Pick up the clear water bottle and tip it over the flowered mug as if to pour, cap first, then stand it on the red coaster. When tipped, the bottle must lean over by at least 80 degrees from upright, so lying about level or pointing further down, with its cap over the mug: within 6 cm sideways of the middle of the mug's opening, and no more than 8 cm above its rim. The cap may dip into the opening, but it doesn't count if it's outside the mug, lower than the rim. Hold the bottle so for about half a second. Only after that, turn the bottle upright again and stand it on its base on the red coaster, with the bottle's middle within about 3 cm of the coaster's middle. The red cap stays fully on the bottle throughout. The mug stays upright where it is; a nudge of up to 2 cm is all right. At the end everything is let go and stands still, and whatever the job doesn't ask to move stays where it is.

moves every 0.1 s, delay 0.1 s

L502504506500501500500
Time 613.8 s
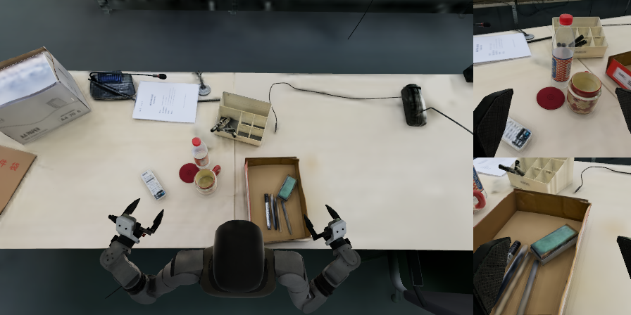C570 R572724284461525589592506538082e560728216 L437703285540524588591494460082e437722223

L505509512500502500500
L510519527501505501500
L514528539501507501500
L519535550501509502500
L522539555500510502500
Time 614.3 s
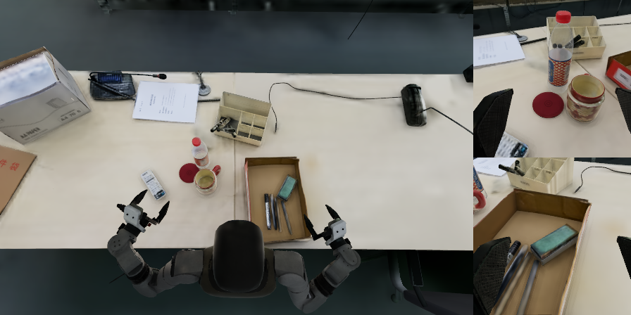C570 R572724284461525589592506538082e560728216 L441710295546522586589494454082e438725228

L527540557501511502500
L529540557501512502500
L530535553501512503500
L530531549501512503500
L525522535501510503500
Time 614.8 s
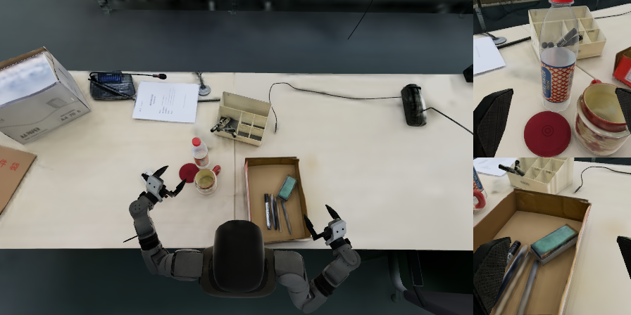C570 R572724284461525589592506538082e560728216 L452725320559521578580496440082e440730244

L519515524501508502500
L511505512501504501500
L507498506502502501500
L504495502
L503493501503501501500
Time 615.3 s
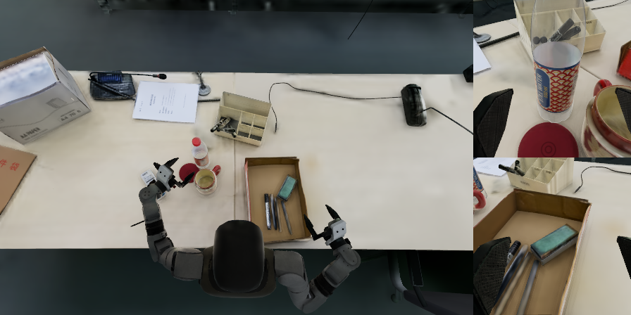C570 R572724284461525589592506538082e560728216 L457732328564524573576496435082e442730252

L503492501503502500500
L503492501503501500500
L502494502
L501495501
L500497501
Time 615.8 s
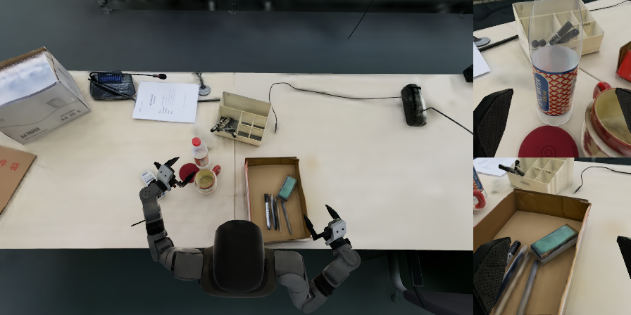C570 R572724284461525589592506538082e560728216 L458731328565523573575498434082e442730252

hold
hold
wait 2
L504502505
L507504510
L515509520
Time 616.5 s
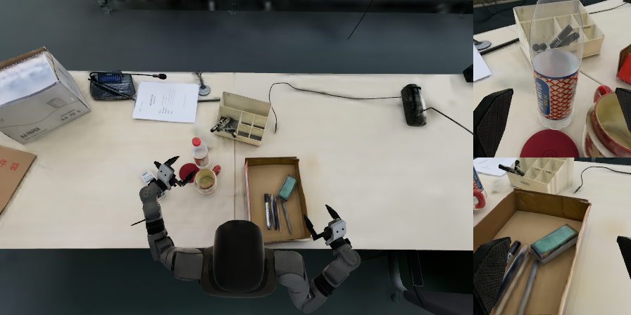C570 R572724284461525589592506538082e560728216 L458730330565521573575498434082e442730253

L521515527
L524516529
L524518528498500502500
L521516524498501502500
L519514520
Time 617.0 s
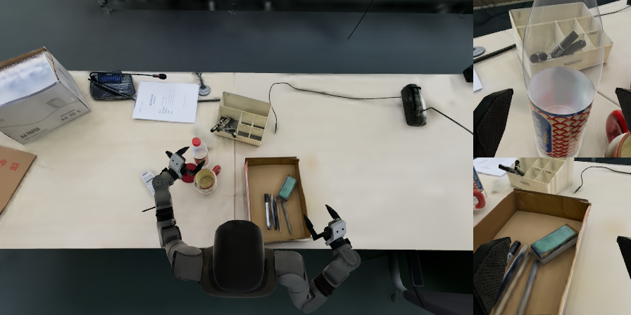C570 R572724284461525589592506538082e560728216 L467733341565520573575498434082e447730262

L513511513
L509508508
L506505504499500502494
L504502502500500502494
L504501500
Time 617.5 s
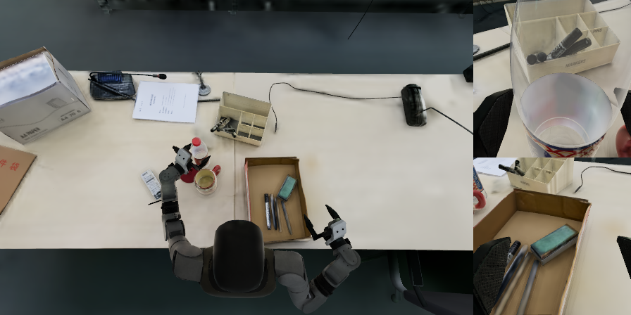C570 R572724284461525589592506538082e560728216 L471736346565522573575498434078e450729267

L504500500
L504501500
L503503500
L502501500499501500460
L502499500500501500460
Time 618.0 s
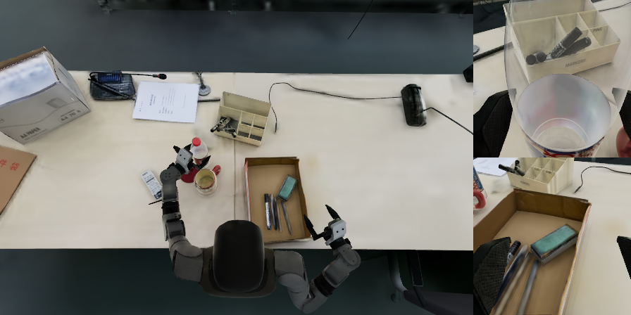C570 R572724284461525589592506538082e560728216 L471737346564522573575499434070e451729267

L501499500500501500460
L501499500500501500460
L501499500500501500460
hold
hold
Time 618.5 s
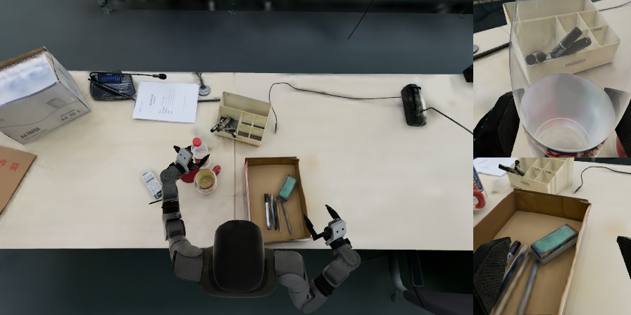C570 R572724284461525589592506538082e560728216 L472737346565523573575498434063e451729267

L499493499
L498487499
L493475496
L489466493
L487468492
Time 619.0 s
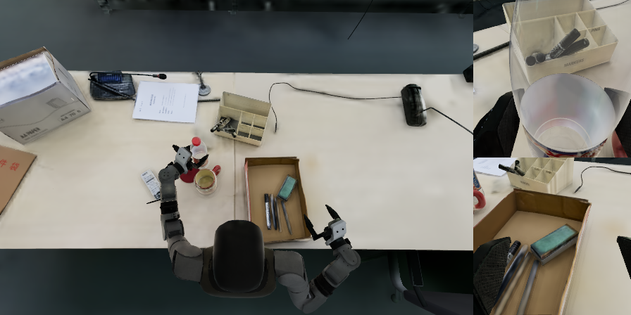C570 R572724284461525589592506538082e560728216 L470733345565525572575498433063e449728267

L488477492
L492488494
L495493497
L498495499
L498496500
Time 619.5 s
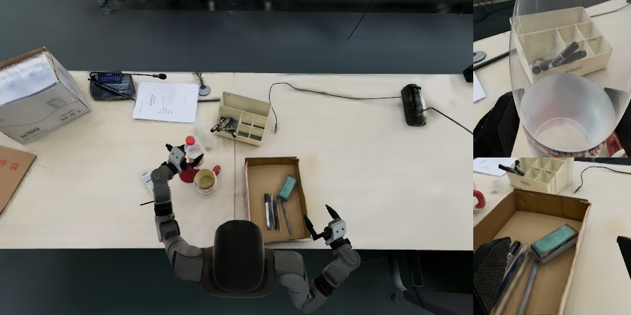C570 R572724284461525589592506538082e560728216 L467727343565524572574498433063e446727266

L498496500
L498496500
L498497500
L498498500
hold
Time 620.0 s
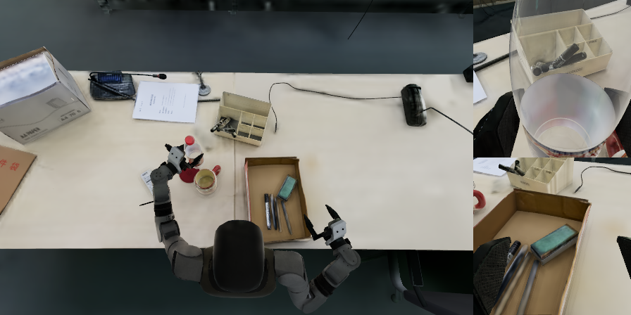C570 R572724284461525589592506538082e560728216 L467726343565523572575498433063e446727266

hold
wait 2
L499500499501500503490
L498500499503501507490
L495501497506502516490
L493504495508504523490
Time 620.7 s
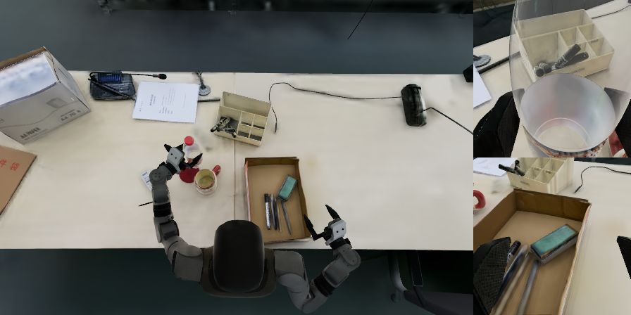C570 R572724284461525589592506538082e560728216 L466725343564524573574503433063e445726265

L491505493511505530490
L491505493513506534490
L490505493514506537490
L489505493514506537490
L488506494515506537490
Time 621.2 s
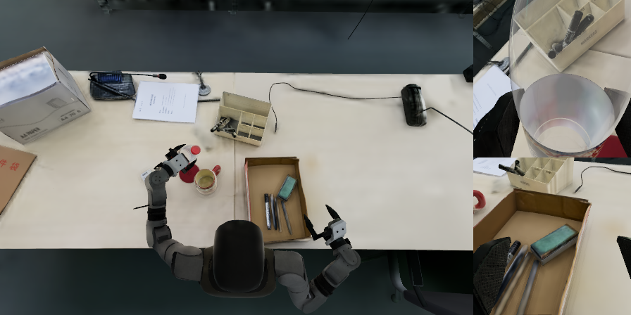C570 R572724284461525589592506538082e560728216 L461727339556540573557546432063e439723261

L488506495515506537490
L489505496515506537490
L488505496515505537490
L489506497516505537490
L489506498516505537490
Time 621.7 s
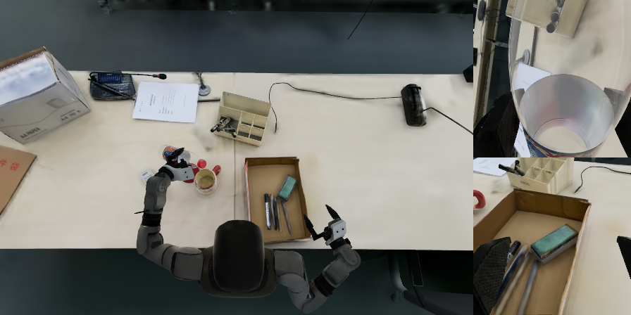C570 R572724284462525589592506538082e560728216 L457730336538551577513580441063e434720256

L490504499515505534490
L490503500514504531490
L491501501510502523490
L492500502508500516490
L493498503505499508490
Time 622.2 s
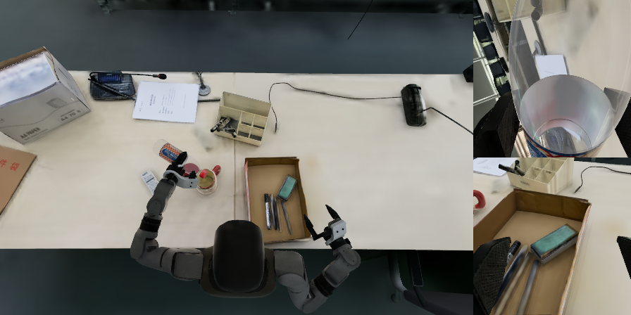C570 R572724284462525589592506538082e560728216 L455733334524550583471585456063e431718252

L492499503503498504490
L492498503502497502490
L492498503502497501490
L492497503502497501490
L493497503502497501490
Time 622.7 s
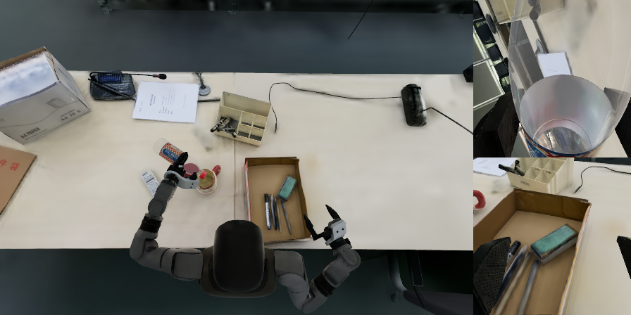C570 R572724284462525589592506538082e560728216 L455733334522550584467585459063e431717252

L493498503502497501490
L494498502
L497499501
hold
hold
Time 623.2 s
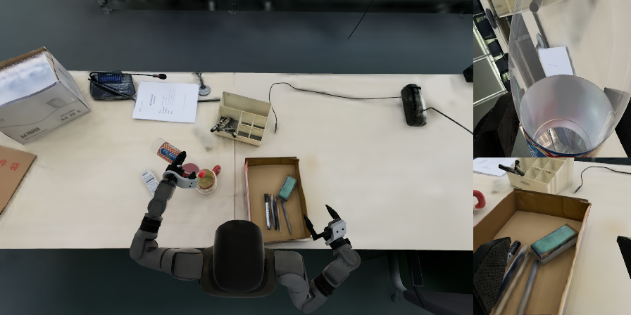C570 R572724284462525589592506538082e560728216 L453733335519549585467585459063e431718252

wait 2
L501498500499499496490
L501497500498498492490
L502495500495496481490
L503492500493494474490
L504489500492491467490
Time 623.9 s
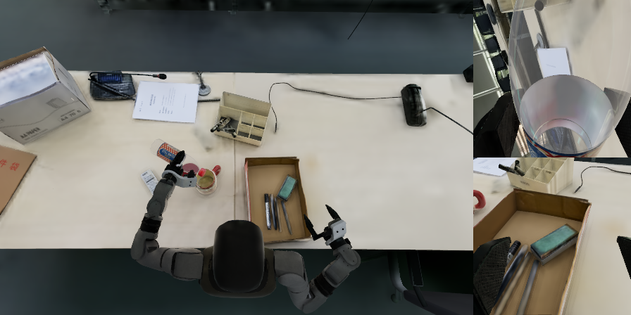C570 R572724284462525589592506538082e560728216 L453732335522548585480587455063e432719252

L505487500492490464490
L506488500491491462490
L507488500491492462490
L507491499491492462490
L507494499491491462490
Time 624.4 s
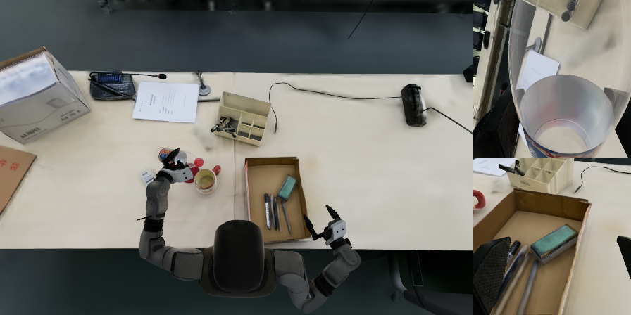C570 R572724284462525589592506538082e560728216 L454728335533544584535577446063e436724253

L508496499492492462490
L508497499492492463490
L508500499492492463490
L509501499492493463490
L509504500493494466490
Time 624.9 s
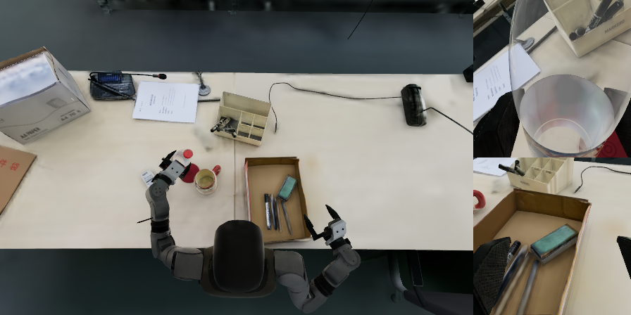C570 R572724284462525589592506538082e560728216 L455728335540533585579535449063e443731254

L509506500494495469490
L509511500496497477490
L509513500498499484490
L509511500500502493490
L510509499501503497490
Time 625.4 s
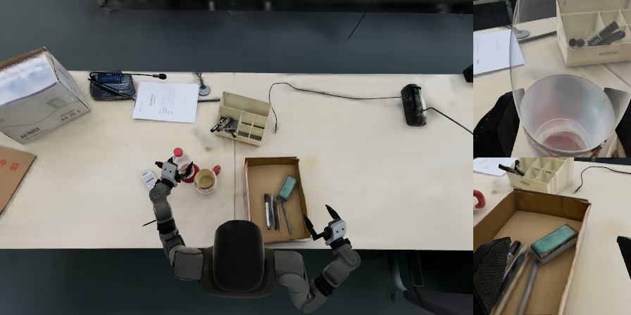C570 R572724284462525589592506538082e560728216 L455734335541524588591499458063e450735254

L511504499502504500490
L512502499502505500490
L512501499501505500490
L512501499501505500490
L511501499500504500490
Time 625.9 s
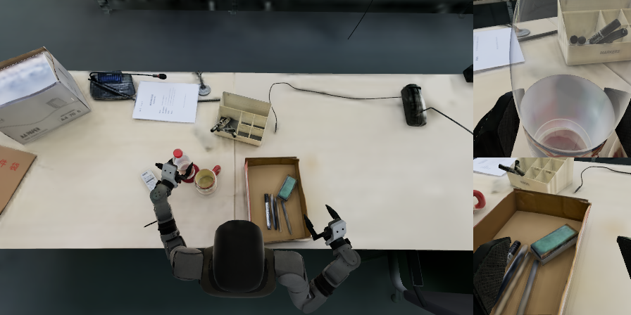C570 R572724284462525589592506538082e560728216 L454735335541523588591498458063e451736253

L511501499500504500490
L511501499500504500490
L511501499500504500490
L509501499500503499490
L506501499
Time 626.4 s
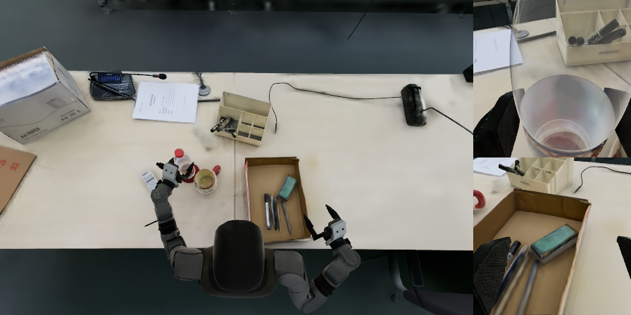C570 R572724284462525589592506538082e560728216 L456735336541523588591500457063e451736253

L504501499
L503501499
hold
hold
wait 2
L500501499500500500519
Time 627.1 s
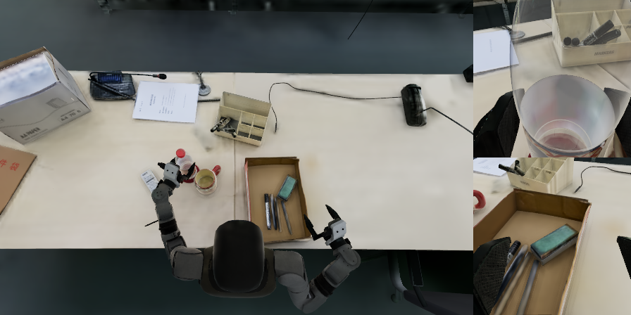C570 R572724284462525589592506538082e560728216 L457735336543522587590499456063e452736253

L500501500500500500519
L499500500500500500516
L495498502
L496497502
L496497501
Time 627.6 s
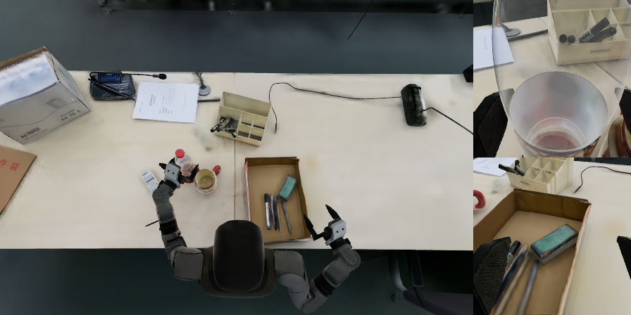C570 R572724284462525589592506538082e560728216 L458736335545523586589497455081e452736253

L497497501
L495495494
L492494486
L486488472
L482483462
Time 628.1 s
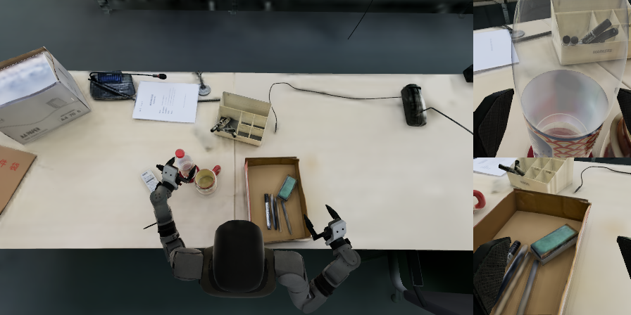C570 R572724284462525589592506538082e560728216 L455735332544522587590499456081e451736251

L484481466
L489483474
L494491486
L497497493
L499501497
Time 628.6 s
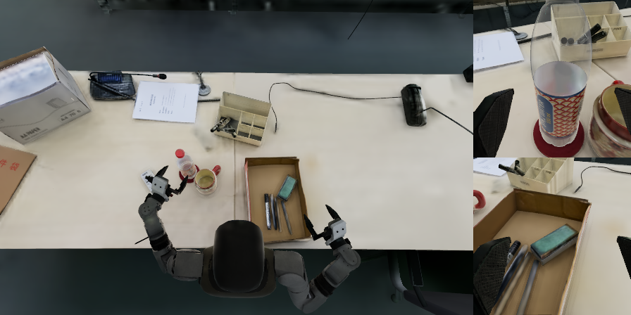C570 R572724284462525589592506538082e560728216 L450728321544521587590499455081e447735243

L499502498
L499503498
L499503498
L499502498
hold
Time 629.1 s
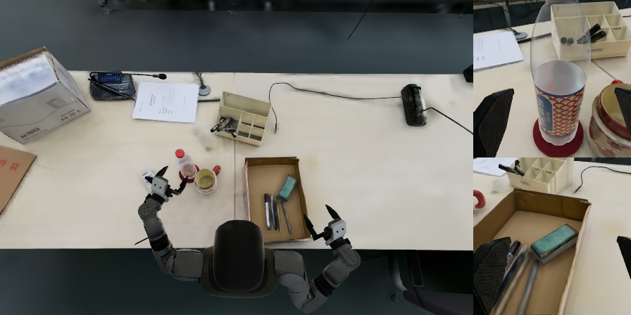C570 R572724284462525589592506538082e560728216 L450729321544522587590498455081e447735243

hold
hold
hold
hold
hold
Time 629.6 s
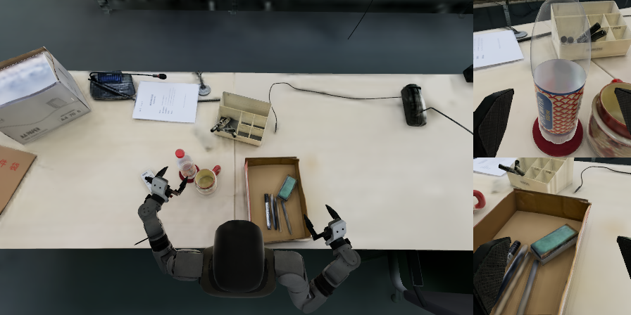C570 R572724284462525589592506538082e560728216 L450729320544522587590498456081e447735243

hold
hold
hold
hold
hold
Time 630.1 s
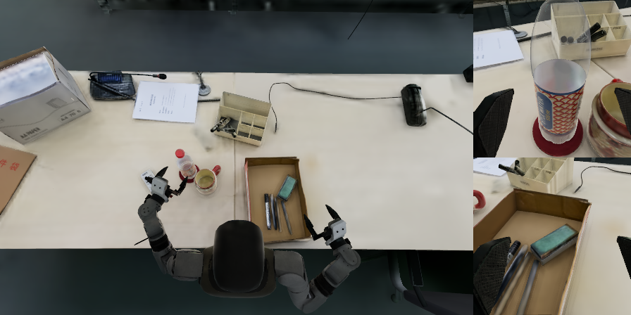C570 R572724284462525589592506538082e560728216 L450729320544522587590498456081e447735242

hold
hold
hold
hold
hold
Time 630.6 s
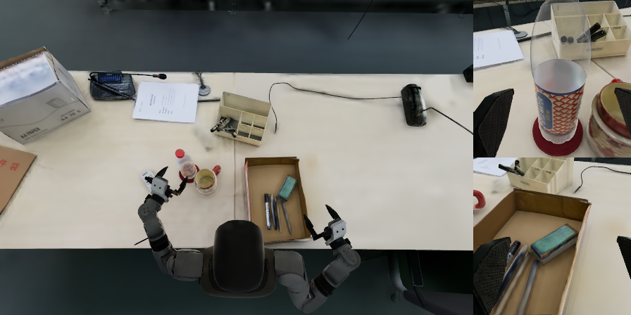C570 R572724284462525589592506538082e560728216 L450729320544522587590498456081e447735242

done
